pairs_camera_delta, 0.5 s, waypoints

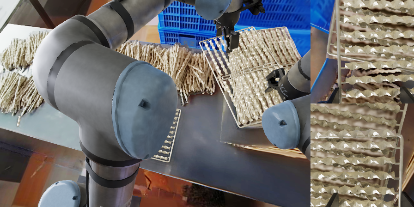R 377 2 627, 12 37 92, 25 89 -39, 88. L 261 -225 752, 21 46 86, 23 83 -50, 88. Camera 757, -11 -44 -89

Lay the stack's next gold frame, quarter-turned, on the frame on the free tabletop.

R: position x=-22 y=+0 z=+0 rotation rx=+0.3 ry=-2.4 rz=-3.4 grip=-1 | L: position x=-33 y=+17 z=-5 rotation rx=-0.9 ry=-1.3 rz=-3.2
